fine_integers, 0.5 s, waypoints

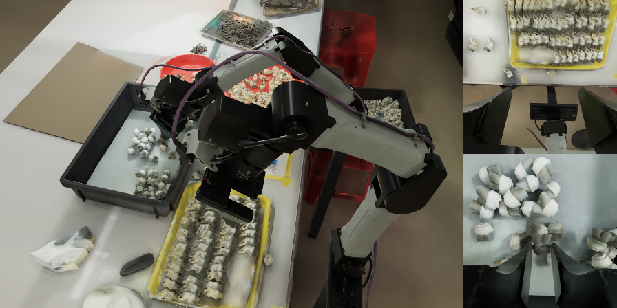R 566 -64 59, 71 -3 -71, -2 -100 1, 23. L 271 295 321, 47 1 -88, 1 -100 -1, 87. Camera 191 660 908, 14 -62 -77, -98 -21 -1
56610,-6446,5879,28817,-269,11914,2338,27110,29456,32073,-30368,-131,-7569,8700

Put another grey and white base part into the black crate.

56512,-6457,5725,28823,-266,11917,3838,27100,29453,32093,-30367,-127,-7578,8700
